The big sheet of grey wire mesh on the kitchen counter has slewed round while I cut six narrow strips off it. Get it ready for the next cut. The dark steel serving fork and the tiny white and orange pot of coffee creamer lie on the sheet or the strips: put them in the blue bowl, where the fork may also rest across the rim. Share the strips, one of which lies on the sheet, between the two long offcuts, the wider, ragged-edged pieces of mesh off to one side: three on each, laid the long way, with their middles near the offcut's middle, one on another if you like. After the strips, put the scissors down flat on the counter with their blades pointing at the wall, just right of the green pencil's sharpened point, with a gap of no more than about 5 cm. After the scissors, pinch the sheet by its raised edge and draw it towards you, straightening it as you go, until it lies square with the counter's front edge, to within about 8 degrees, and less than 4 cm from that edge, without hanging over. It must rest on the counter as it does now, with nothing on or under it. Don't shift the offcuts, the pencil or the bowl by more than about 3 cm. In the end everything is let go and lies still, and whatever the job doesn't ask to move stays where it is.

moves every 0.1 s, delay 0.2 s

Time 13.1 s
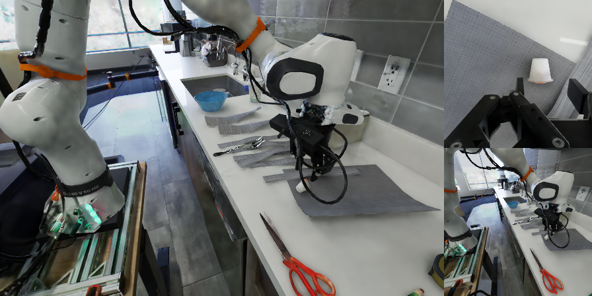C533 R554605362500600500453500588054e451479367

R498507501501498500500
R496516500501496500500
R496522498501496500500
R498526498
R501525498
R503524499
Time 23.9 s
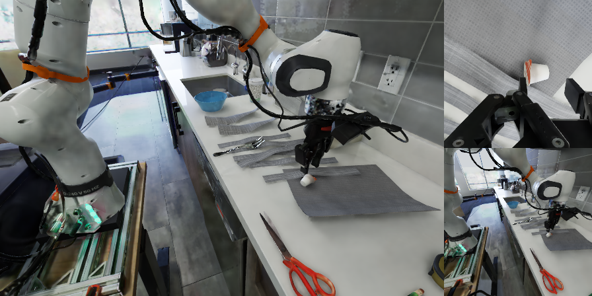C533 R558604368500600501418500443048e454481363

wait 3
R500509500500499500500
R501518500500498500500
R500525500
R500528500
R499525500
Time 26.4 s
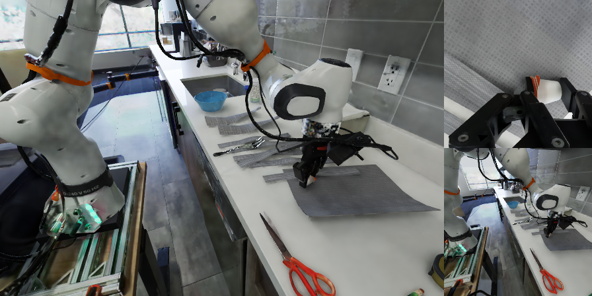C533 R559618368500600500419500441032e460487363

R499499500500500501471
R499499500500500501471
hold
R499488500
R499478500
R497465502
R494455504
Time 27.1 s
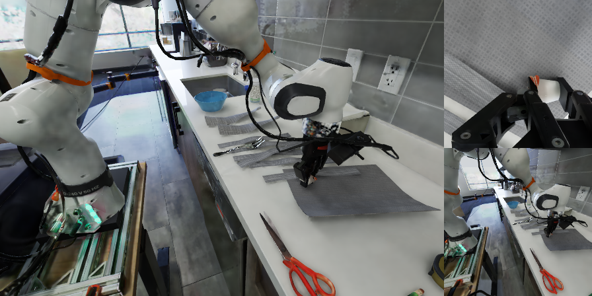C533 R559618368500600500419500441029e460487363

R488452514500503501490
R482452523500506501490
R473458538499511501490
R464465549499515501490
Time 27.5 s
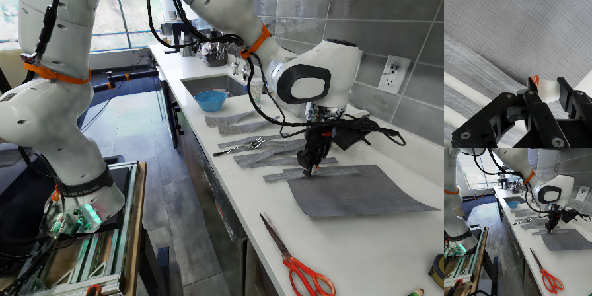C533 R560607370501600501419501441029e455483363

R458471557499517502490
R455475558498517502490
R453478559498518502490
R452481560498519501490
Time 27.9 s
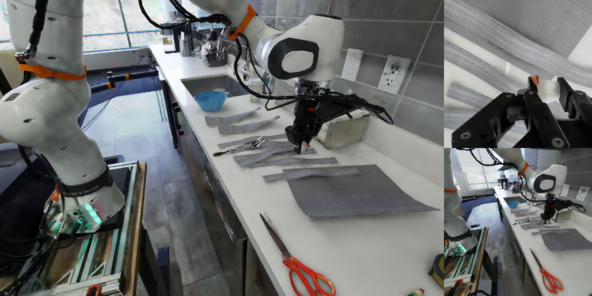C533 R554597385501600502413502451029e448477367

R450486565498521501490
R448490569498522501490
R447494572498523501490
R447496573498523501490
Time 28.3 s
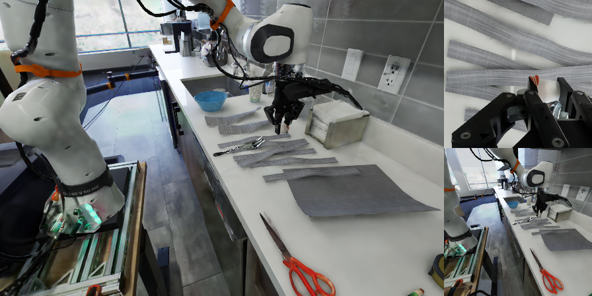C533 R543592406500600502406501466028e441473371

R448497573498523500490
R450497572498523500490
R452498572498523500490
R453498571498523500490
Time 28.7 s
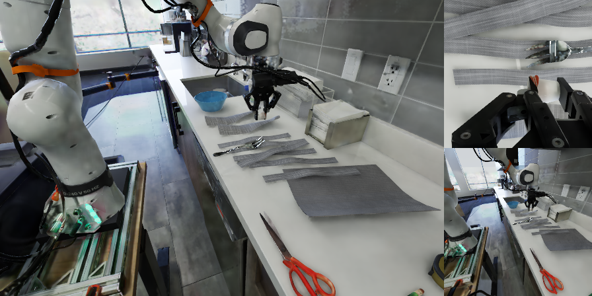C533 R529591431500600502401500485028e437472377

R456498572498523500490
R459499574498523500490
R461500576498524500490
R463502578498524500490
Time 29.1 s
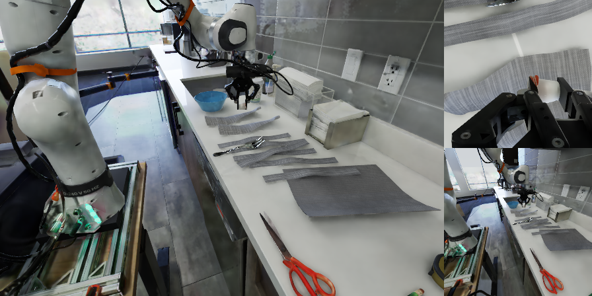C533 R514590455500600502400500506028e434472383

R463504579497523501490
R464504580497523501490
R465505580497523501490
R466505581497523500490
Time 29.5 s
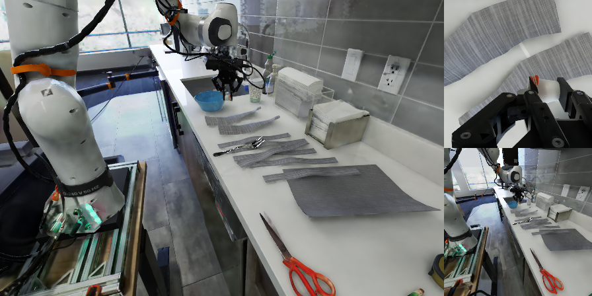C533 R500589479500600503404499526028e433475391

R466505582497523500490
R465505583497523500490
R468508580497523500490
R471511575497522500490
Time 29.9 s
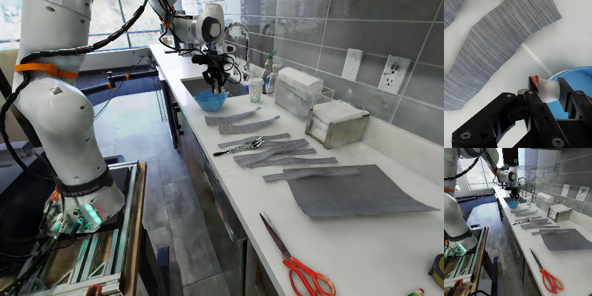C533 R488589503499600503411498545028e433482402

R480524560497518499490
R487535547497514498490
R495546530497510498490
R500551518497507498490
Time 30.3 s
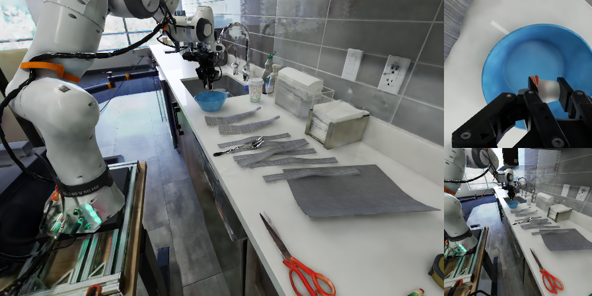C533 R477592524498600503420497560028e433493414

R503547510497505498490
R505540508498504497490
R504531507499503497490
R503525507500503497490
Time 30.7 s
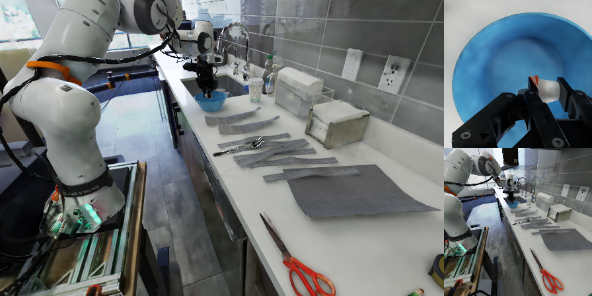C533 R475606528497600500423498564028e434502421

R502520506500502497490
R501517505500502497490
R501514505499502497490
R501512505499502497490
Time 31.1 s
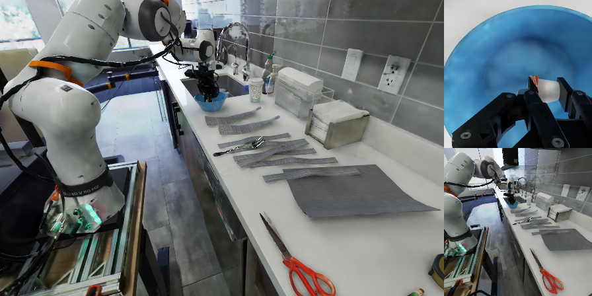C533 R476613528497600501423497564028e436506423

R501510505499502496490
R501509505499502496490
R501508504500502496490
R501506504500503497490
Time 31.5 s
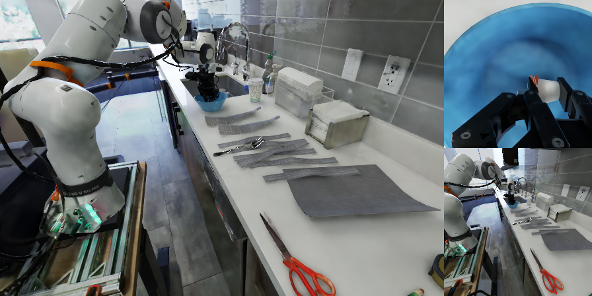C533 R476616528497600500423498564028e436508424

R501505503499503497490
R501504503499503497490
R500504503499502497490
R500504503499502497490
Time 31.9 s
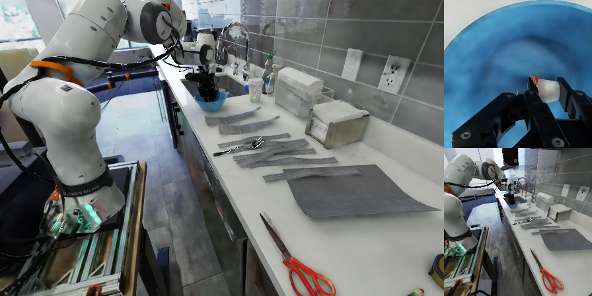C533 R476616529497600501423498564028e436508424

R500504503499502497490
R500503503
R501502502
hold
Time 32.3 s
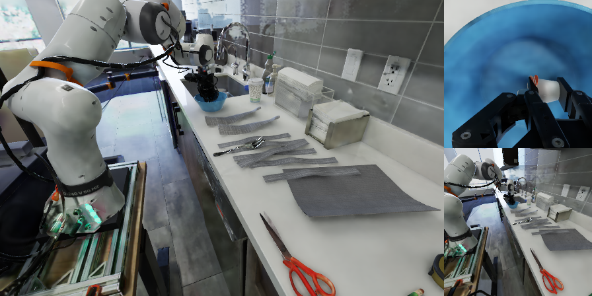C533 R476617529499600500424500565028e435509425

R502499500
hold
hold
hold
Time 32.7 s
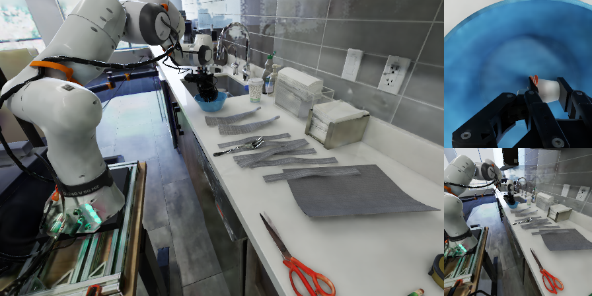C533 R476617530501600500425501566028e434509425

hold
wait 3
R499500499500500501514
R499500499500500501514
R499500499500500501514
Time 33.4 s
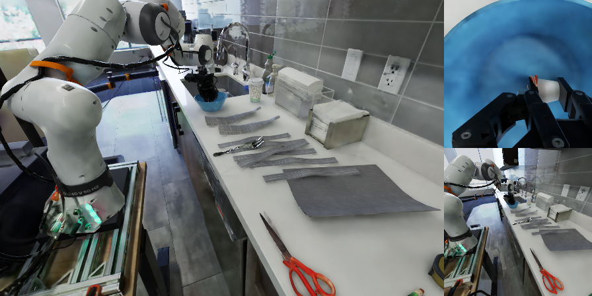C533 R476617530501600500425501566028e434509425

R499500499500500501508
R499489499
R499478499
R499458498
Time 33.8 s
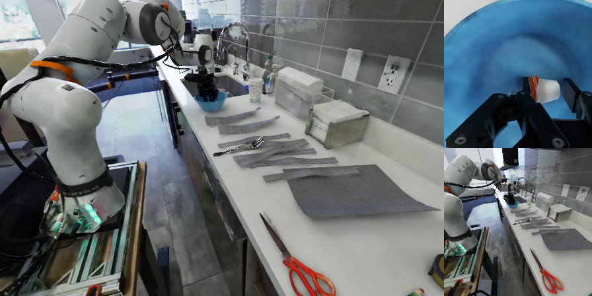C533 R476617530501600500425501566042e434509425

R498440496
R498436488
R499439481
R502456466499503502500
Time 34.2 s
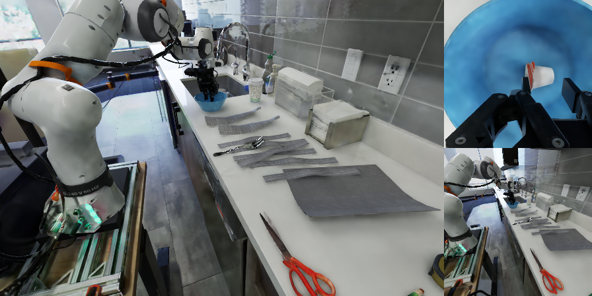C533 R477608531501600501425500566042e434506424

R504472452499505502500
R507487432498508503500
R509494418499511503500
R511496408500513502500
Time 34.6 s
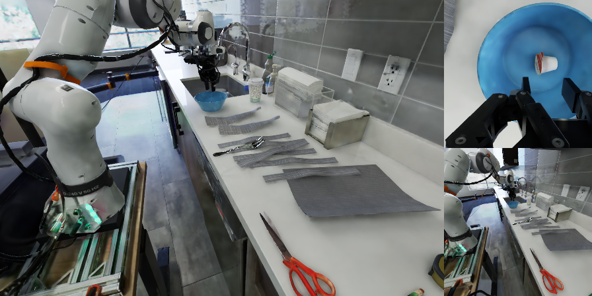C533 R481595525502600500427501568042e433497418

R511496402501514502500
R509494399501514501500
R508494399502514501500
R507494400502514501500
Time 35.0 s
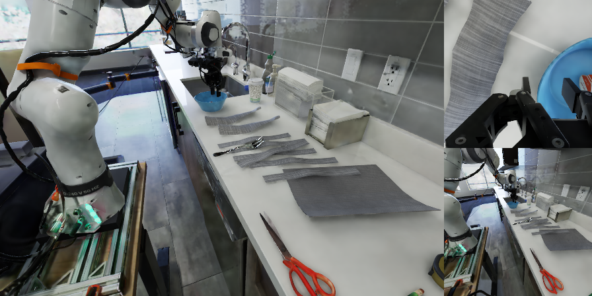C533 R488595503501600499435502576042e433485406

R506494401502513501500
R507494403502513501500
R507494405503513501500
R508496407503512501500
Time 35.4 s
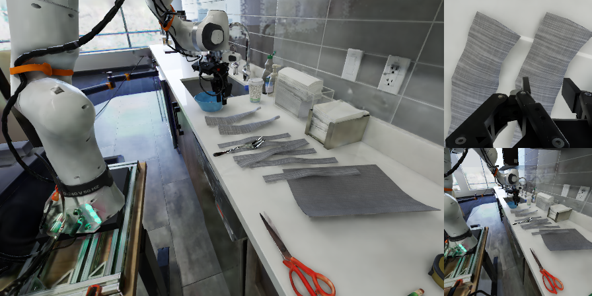C533 R495594475501600497446503584042e430475393

R508498408504512501500
R508503410504511501500
R508507412504511501500
R507511422504510501500
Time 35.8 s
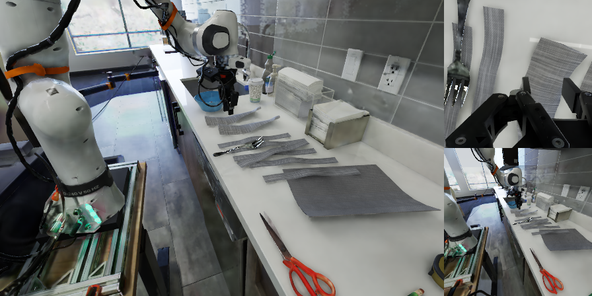C533 R502595448501600497459503591042e426469381

R505514431504509500500
R501513450504507500500
R498511464504505500500
R495505481503502500500
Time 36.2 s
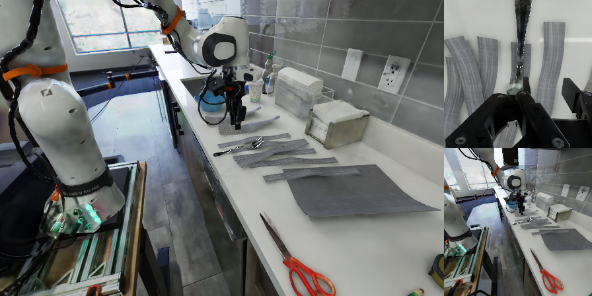C533 R507598426500600497469503595042e424467374

R494500492503500500500
R493497497503499500500
R494496499503499500500
R494496499503499500500
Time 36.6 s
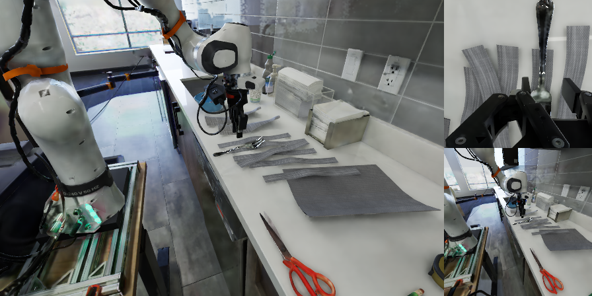C533 R508602418500600497473503596042e425467373

R494496498503499500500
R494497498503500500500
R495497498
R497499498
hold
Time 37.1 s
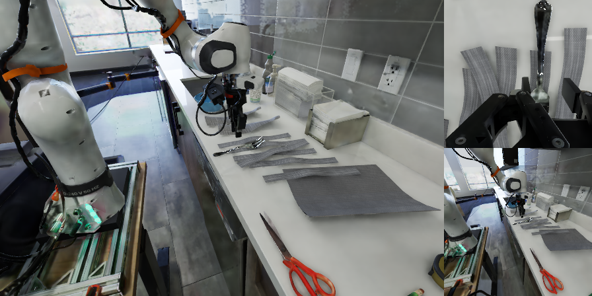C533 R507601418500600499473501596042e424466372

hold
hold
R502501501
R502501501
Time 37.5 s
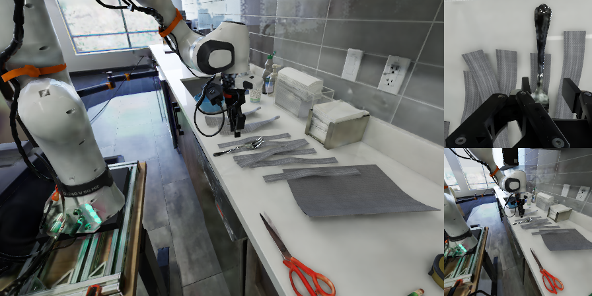C533 R506601417500600500473500596042e423466371

R502501501
R502501501
R502501501
R502501501
R502501501
R507507505500498500500
R512512509500497500500
R512522509
R511530508
R507532506
R505530505
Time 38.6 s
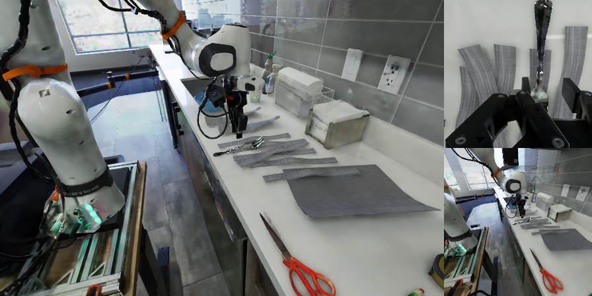C533 R508602418501600501471500596042e424466372

R503524505
R503519505
R502515505
R502512505
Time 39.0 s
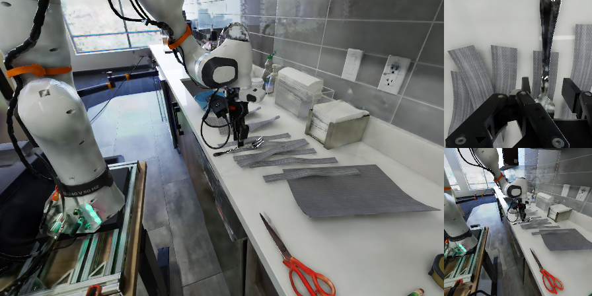C533 R509612418501600500471500596042e431469377

R501510505
R501509505
R501508505
R501507505
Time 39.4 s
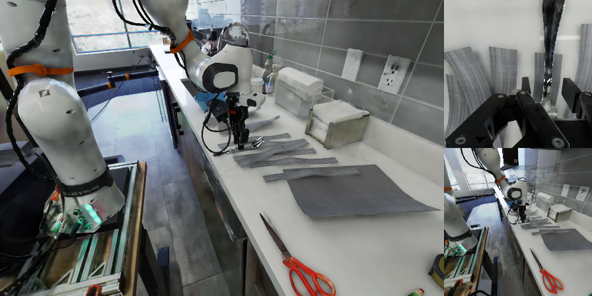C533 R510615418501600500471500596042e433471379

R501505505
R501503505
R501502505
R501501505
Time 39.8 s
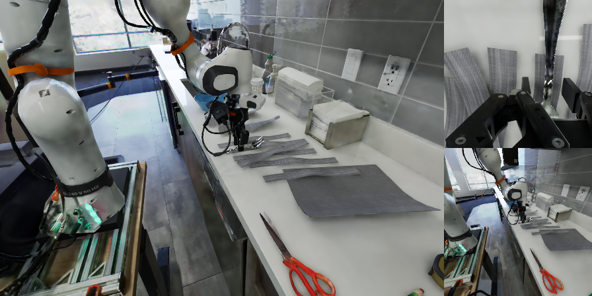C533 R510617418501600500471500596042e434471379

R500502504
R500502502
hold
hold
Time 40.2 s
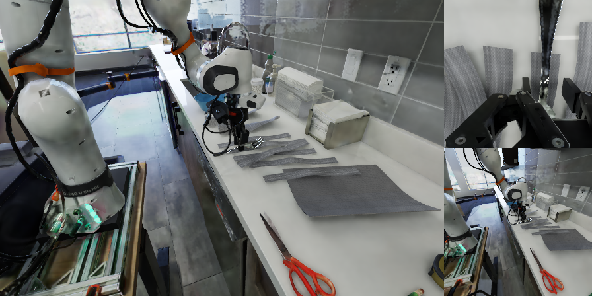C533 R510617420501600500470500595042e434472380

hold
R501499498
hold
hold
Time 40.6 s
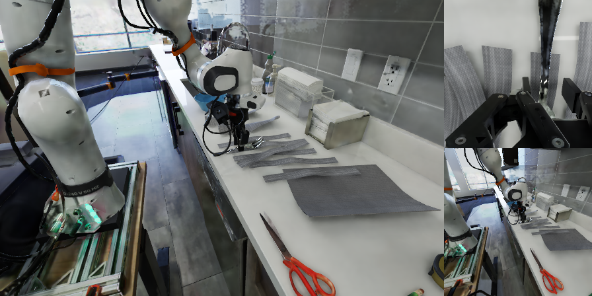C533 R510617420500600500470500595042e434472380

hold
hold
R499499500500500500460
R499499500500500500460
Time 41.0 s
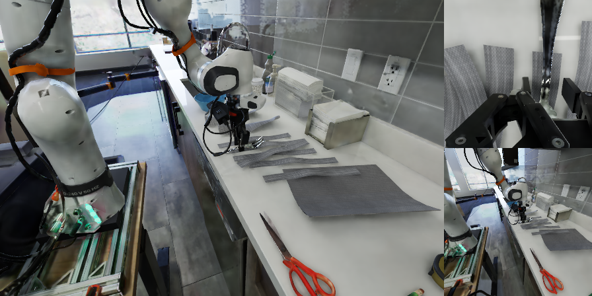C533 R510617419501600500470500595042e434472380

R499499500500500500461
R499499500500500500470
R499499500500500500480
R499499500500500500489
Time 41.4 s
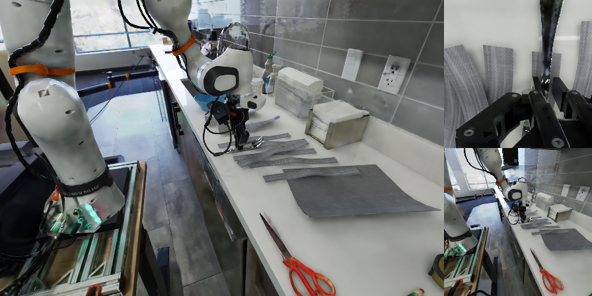C533 R510617419500600500470500595015e434472380

R499499500500500500490
R499499500500500500490
R499488500500500500490
R499476500
R498460504
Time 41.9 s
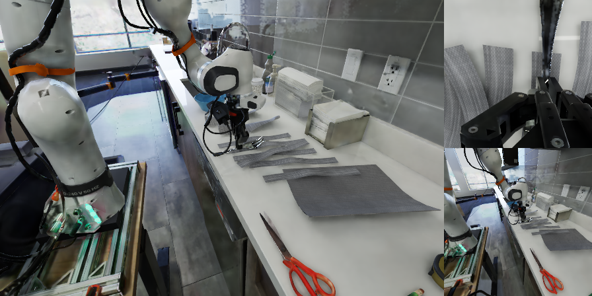C533 R510617419501600500470500595009e434472380

R496448508
R493441523500496498490
R490439536501493496490
R486443552501491495491
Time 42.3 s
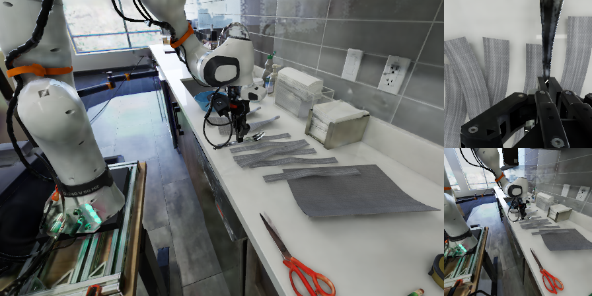C533 R511608422501600502469498595009e430469377

R484447563501491494490
R484458572502491493491
R485467577502491493491
R486480579501491493491
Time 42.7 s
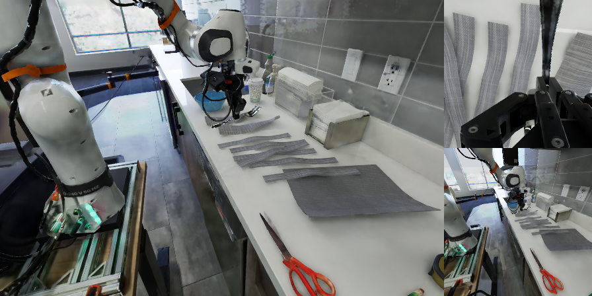C533 R508593436505600507461496592009e422466374

R488490582501491492491
R491499585501491492491
R494505589502491492491
R496508592503491491491
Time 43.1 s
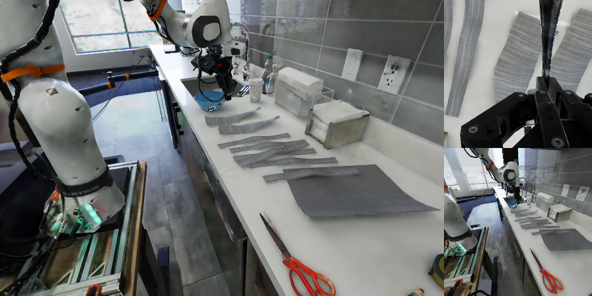C533 R501583463512598513448495585009e420466378

R497508593503491491491
R497508595504491491491
R497507596504491491491
R497507596504491491491
